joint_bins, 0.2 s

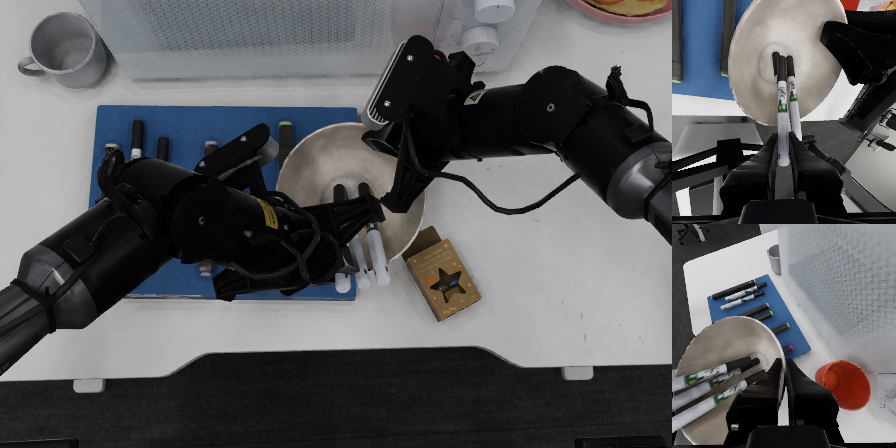R joints 23 99 -62 47 36 -73, 339 -55 147, 22 59 -78, 89 -44 -9, 6. L joints -46 95 -64 -33 48 -42, 206 -13 176, -4 -52 -85, 32 -82 48, 13. Camera 84 -9 856, 23 0 -97, -2 -100 0

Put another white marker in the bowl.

128 128 128 128 128 128 0 128 128 128 128 128 128 0
